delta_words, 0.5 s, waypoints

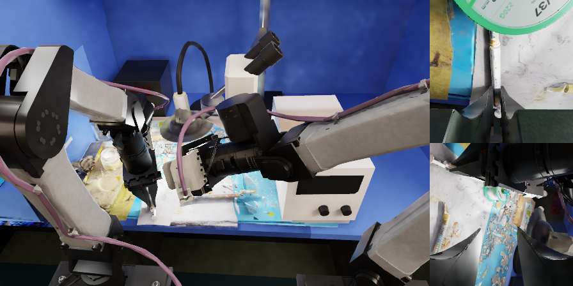R -74 425 454, -84 45 30, -25 -81 52, 41. L -171 543 458, 6 99 10, 97 -9 23, 8. Camera 557, -3 63 77, 100 4 0

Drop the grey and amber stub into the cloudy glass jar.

R tipaway 0 close 1 L left 23 up 22 near 36 tipaway 5 cw 20 tipright 14 close 8
